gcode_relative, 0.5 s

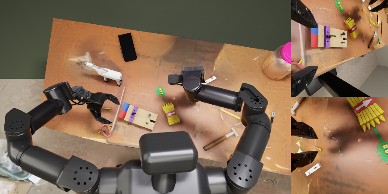R 458 -246 91, -3 -31 -95, 99 -10 0, 35. L 331 195 110, -24 -66 -71, -94 34 0, 99. Camera 13 58 1315, 32 -1 -95, -1 -100 1

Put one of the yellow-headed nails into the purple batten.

T1 G91 G1 X5.3 Y-17.9 Z-4.9 A1.2 B-0.4 C-8.7 S35.4
T2 G91 G1 X0.0 Y0.0 Z0.0 A0.0 B0.0 C0.0 S99.6
